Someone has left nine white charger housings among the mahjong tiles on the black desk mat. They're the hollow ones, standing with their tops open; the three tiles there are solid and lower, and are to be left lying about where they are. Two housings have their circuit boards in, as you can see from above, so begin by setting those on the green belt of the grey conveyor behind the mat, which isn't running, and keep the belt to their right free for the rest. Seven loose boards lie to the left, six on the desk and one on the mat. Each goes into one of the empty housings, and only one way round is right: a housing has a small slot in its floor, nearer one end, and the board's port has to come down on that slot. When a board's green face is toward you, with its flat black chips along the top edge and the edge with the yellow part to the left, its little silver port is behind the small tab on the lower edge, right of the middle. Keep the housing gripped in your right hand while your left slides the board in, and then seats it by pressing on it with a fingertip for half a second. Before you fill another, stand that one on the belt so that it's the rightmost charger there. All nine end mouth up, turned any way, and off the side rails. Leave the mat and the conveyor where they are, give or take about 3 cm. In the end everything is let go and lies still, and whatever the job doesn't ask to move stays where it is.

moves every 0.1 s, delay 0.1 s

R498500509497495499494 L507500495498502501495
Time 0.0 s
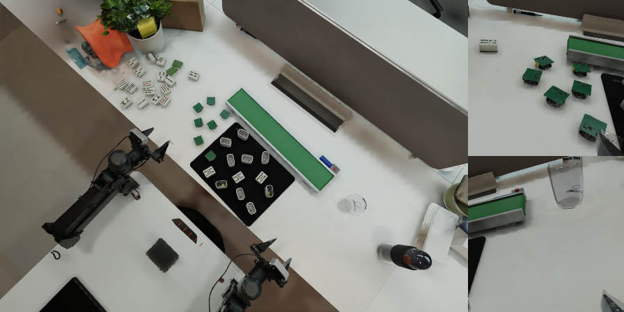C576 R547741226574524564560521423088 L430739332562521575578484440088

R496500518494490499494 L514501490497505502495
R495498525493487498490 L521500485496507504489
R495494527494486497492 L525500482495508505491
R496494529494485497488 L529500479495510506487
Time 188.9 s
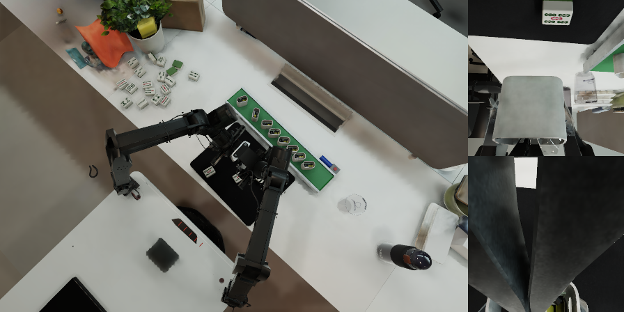C576 R510726301450577539564502577046 L511719301557568453562502579000

hold
hold
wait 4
L496490501499501500500
L492480502498502500500
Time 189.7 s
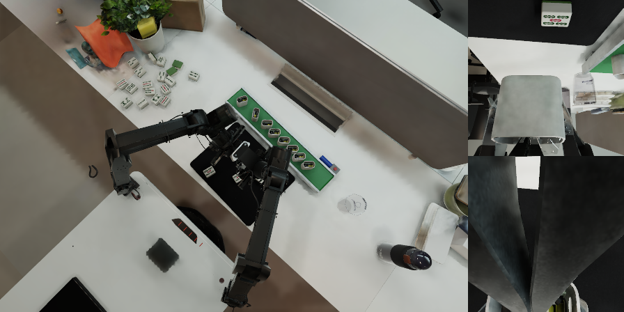C576 R510727301449577539564502577046 L511719301557568454561503579000

L480471509498502500514
L469470515498501500508
L451475515499501500540
L439480510499502500540
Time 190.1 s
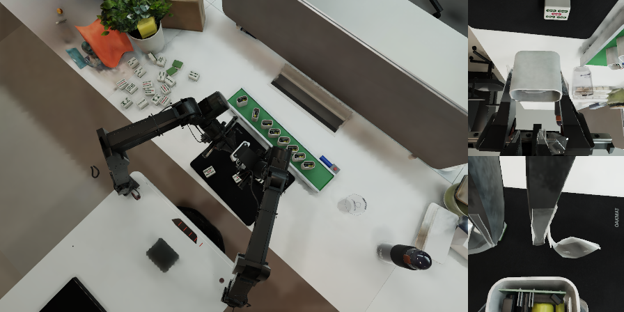C576 R510727300450577539564502577046 L500708307558567454561503579021

R512499501501505501490 L435485506499502500540
R524499501502509502490 L437487505499502500540
R546499500504517503490 L451490503499503500535
R560500498505523503490 L464493501499503500519
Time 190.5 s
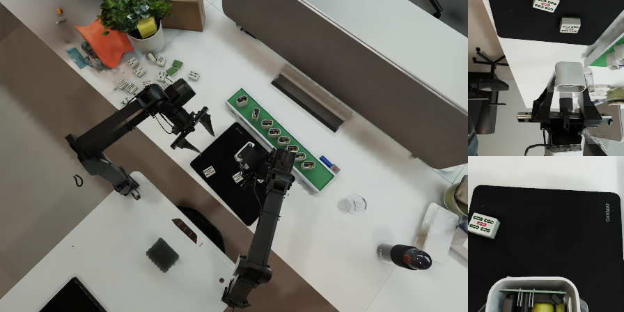C576 R518727300452575546571501571046 L476701311558568455560502580082

R571501498506526503490 L483498499499502500506
R576500499507527503490 L494500500
R579501498508528503490
R580501497508529503490
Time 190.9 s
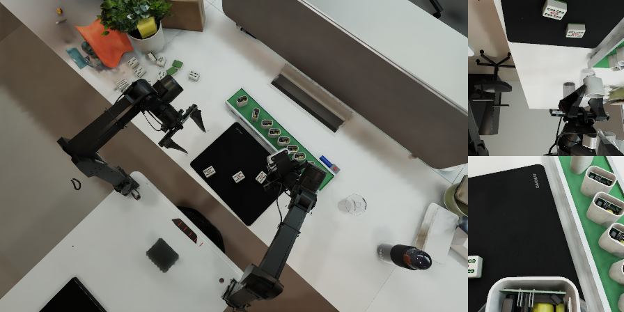C576 R546728298470569566591500542046 L472701312557568454561502579087

R580501498509529502490
R582501498509529502490 L501501499
R575513498507526502490
R566525497506523503490
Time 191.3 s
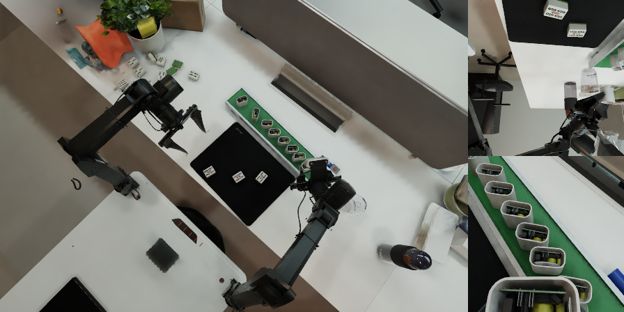C576 R576729297494560580600500508046 L472701312557568453562503579087

R540539500504514502490
R519548503503506500490
R506544504
R504536503
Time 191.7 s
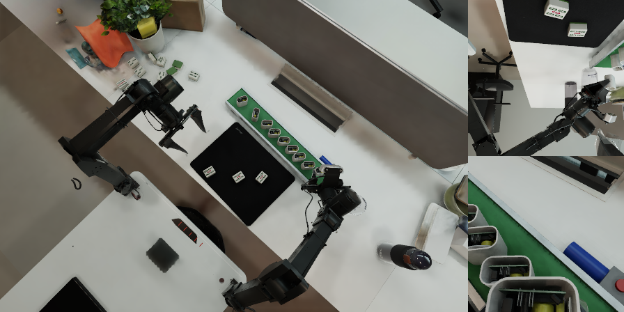C576 R584746296501558581600503497046 L472701312557568453562503579087

R504518503
R504507502500501499490
R503502501
R503502501
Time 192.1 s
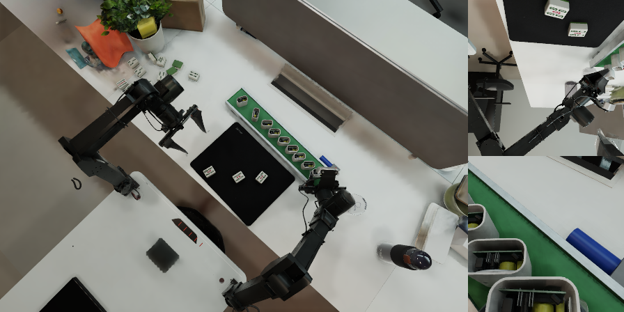C576 R585750296501557582600502497046 L472701311557567453562503579087

R503503501
R503502501
R503503501
R503503501
R503503501
R503503501
R502503501
R503503501
R502502500
R503502500
R503502500
R502509500501500500490
R502516501501499499490
R502515500
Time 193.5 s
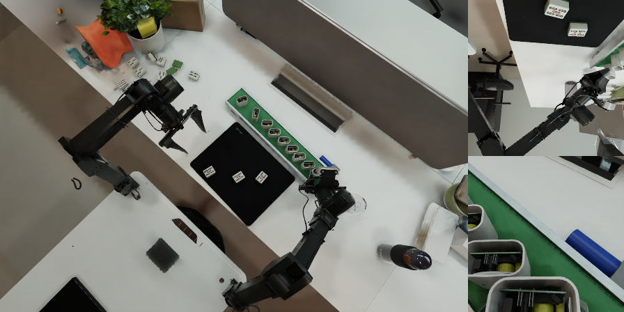C576 R584753297501557582600502498046 L472701311557567453562503579087

R502509499499501500490
R502502500500501500521
R503501500500501500521
R503501500500501500513
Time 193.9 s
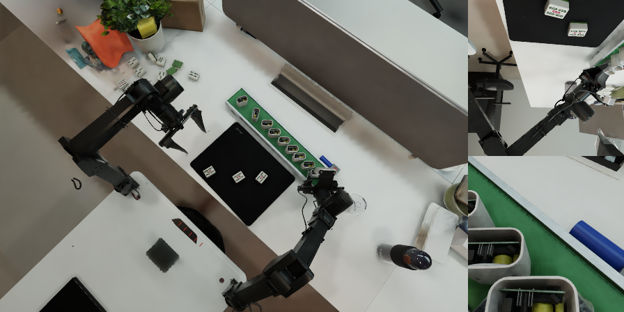C576 R584755297500557582600503498064 L472701311557567453562503579087

R502501500
R500489496
R499476493500499500500
R498461486
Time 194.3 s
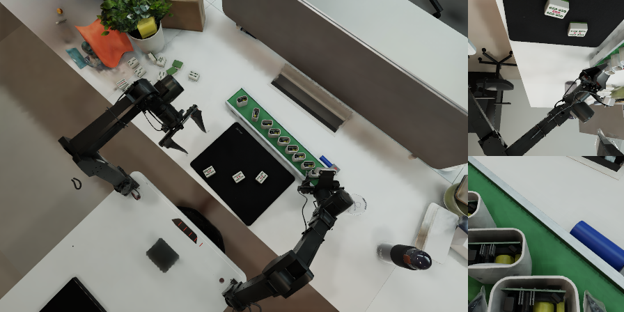C576 R584752296500558582600504498065 L472701311557567453562503579087

R498452481
R491462468499500500522
R485474458499500501522
R485490459499500500511
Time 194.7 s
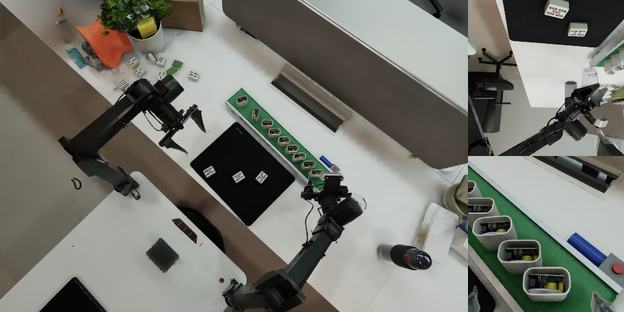C576 R581735285500557582600503498086 L472701311557567453562503579087

R489498466500500499500
R494502481500501499500
R499502493499502500500
R502501498
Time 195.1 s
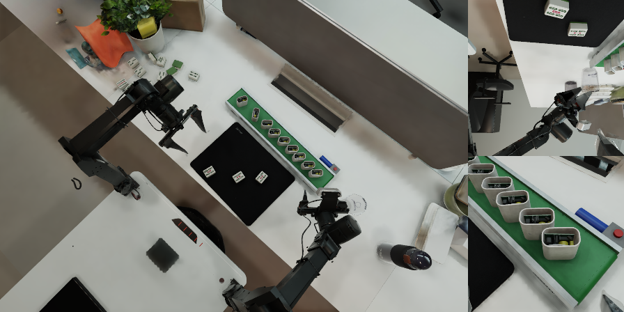C576 R578735276500557582600503497087 L472701311557567453562503579087

R502502499
R502502499
R502501499
R502501499
R502502499
R502502499
R502502499
R502501499
R502501499
R502501499
